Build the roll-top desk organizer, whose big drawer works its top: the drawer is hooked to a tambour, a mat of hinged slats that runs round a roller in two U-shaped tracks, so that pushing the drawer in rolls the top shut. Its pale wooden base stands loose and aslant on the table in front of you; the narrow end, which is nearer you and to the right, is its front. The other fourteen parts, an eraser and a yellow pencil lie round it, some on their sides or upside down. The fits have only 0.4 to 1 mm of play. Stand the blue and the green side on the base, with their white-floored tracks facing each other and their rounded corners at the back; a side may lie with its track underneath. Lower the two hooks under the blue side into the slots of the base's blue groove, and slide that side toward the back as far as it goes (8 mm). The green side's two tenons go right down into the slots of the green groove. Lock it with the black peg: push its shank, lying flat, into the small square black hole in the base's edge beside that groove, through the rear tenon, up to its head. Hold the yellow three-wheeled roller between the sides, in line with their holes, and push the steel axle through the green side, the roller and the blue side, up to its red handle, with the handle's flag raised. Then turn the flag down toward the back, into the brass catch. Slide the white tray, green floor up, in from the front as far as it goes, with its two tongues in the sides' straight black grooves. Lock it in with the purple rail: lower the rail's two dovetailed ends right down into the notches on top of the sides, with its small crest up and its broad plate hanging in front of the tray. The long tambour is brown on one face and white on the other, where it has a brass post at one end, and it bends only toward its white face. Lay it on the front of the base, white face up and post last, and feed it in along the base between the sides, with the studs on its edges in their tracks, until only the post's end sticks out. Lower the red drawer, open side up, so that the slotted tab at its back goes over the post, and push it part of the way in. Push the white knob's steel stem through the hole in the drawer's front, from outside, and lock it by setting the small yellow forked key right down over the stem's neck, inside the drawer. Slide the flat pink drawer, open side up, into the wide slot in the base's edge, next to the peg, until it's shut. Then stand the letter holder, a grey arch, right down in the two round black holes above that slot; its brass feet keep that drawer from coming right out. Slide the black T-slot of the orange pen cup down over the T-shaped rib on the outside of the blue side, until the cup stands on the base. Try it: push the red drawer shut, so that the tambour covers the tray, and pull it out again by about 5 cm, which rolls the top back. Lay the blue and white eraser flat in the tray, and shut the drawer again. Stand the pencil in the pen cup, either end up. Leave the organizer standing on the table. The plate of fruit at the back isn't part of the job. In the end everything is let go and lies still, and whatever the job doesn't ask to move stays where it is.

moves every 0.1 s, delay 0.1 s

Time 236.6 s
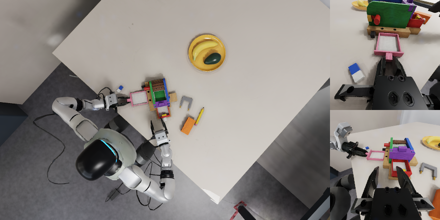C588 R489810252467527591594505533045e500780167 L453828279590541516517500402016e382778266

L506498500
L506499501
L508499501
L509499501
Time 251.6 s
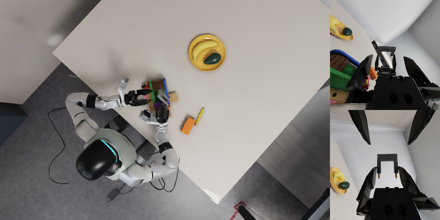C588 R496776273507443582495418443056e506783199 L485777279598482509491421439080e394786272

L501499497
L501498497
L500498498
L500498498
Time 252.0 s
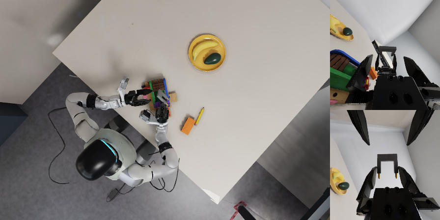C588 R496776273507442581495419442056e506783199 L485777279598483508491421439080e394786272

L500498499
hold
hold
L509499501500500499494
L516498502500500499494
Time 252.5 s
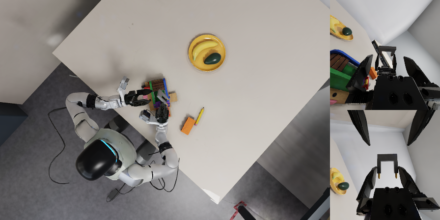C588 R496776273507442581495419442056e505783199 L486777278598482508490421439079e395786272

L515502503
L513505503499500502494
L512504502499500501494
L513502502e513511498
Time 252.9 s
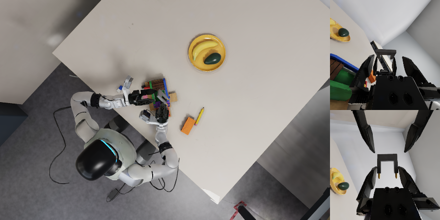C588 R496776273507442581495419442056e505783199 L491775279598480507488422439071e400789273

L511503502e511510496
L507501503
L506501503
L507500503
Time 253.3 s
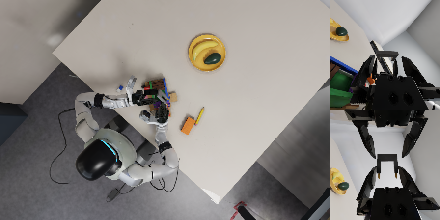C588 R496776273507442581495419442056e505783199 L494775279598480507489421439069e404792273

L508499502
L507501501
L506502501
L504503501500500501460e504506496
